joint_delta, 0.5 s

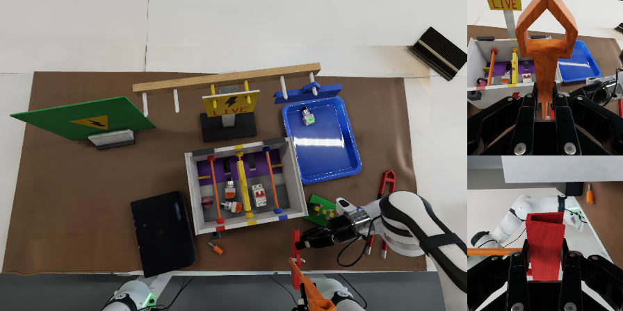R joints -8 -6 -1 -153 63 80 -60, 279 -198 172, -33 94 -9, 1 -9 -100, 37. L joints 10 -49 -74 -109 2 123 -71, 236 -152 379, 81 -3 -58, 2 -100 8, 20. Camera 454 18 866, 15 -2 -99, 0 -100 2

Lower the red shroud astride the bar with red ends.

R502533497517497492493463 L500500500500500500500480
